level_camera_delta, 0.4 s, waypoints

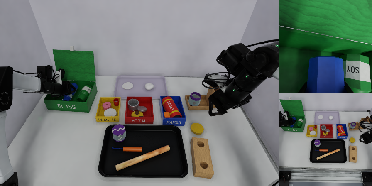R 278 435 417, -11 97 23, -89 0 -45, 66. L -367 616 724, 31 67 68, 93 -36 -7, 44. Camera 677, 1 66 75, 100 -1 0

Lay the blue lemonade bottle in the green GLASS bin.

R500500500500500500501 L494525508502499502456
